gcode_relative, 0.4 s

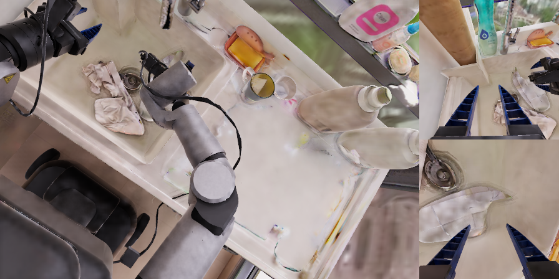R 509 -20 -58, 38 5 -92, 92 -4 38, 83. L 440 230 110, 82 -9 -56, -14 -99 -4, 46. Camera 245 -72 848, 18 -16 -97, 58 -78 24

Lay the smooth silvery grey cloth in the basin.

T1 G91 G1 X-55.6 Y-7.7 Z77.6 A5.5 B1.9 C-6.4 S84.3
